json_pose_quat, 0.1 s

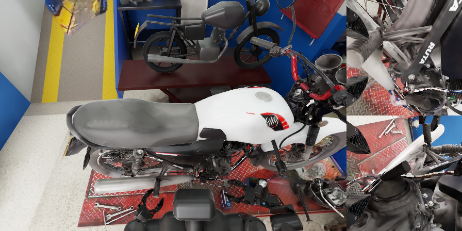R 221 -253 408, 47 80 -38, 87 -50 1, 70. L 206 168 413, 77 -54 -33, -63 -71 -31, 65. Camera -61 75 1482, 63 -3 -78, -6 -100 -1
{"right": {"position": [0.221, -0.253, 0.408], "rotation": [0.274, -0.717, -0.419, -0.486], "gripper": 0.070}, "left": {"position": [0.206, 0.168, 0.413], "rotation": [0.078, 0.726, -0.375, 0.571], "gripper": 0.065}}

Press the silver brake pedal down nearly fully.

{"right": {"position": [0.223, -0.260, 0.385], "rotation": [0.277, -0.716, -0.417, -0.487]}, "left": {"position": [0.205, 0.168, 0.413], "gripper": 0.064}}
